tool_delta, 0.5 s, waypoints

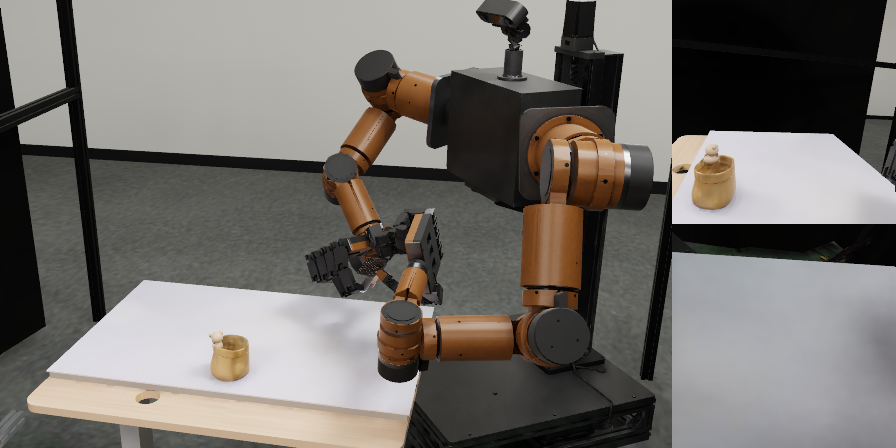R 65 789 1711, 45 63 -63, 88 -19 43, 3, tips -98 -83 140, -92 -104 135, -58 -104 123, -37 -90 43, -19 -109 35. L 104 681 1629, -81 38 44, 6 -70 71, 50, tips -96 74 149, -102 124 153, -79 143 151, -37 91 42, -19 109 34. Camera 905, 0 34 94, 100 0 0

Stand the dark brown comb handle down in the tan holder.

R500500500500500500497t500500499i500500500m500500500r500500500l500500500 L497500519500501499494t500501499i503496499m504495499r500500500l500500499
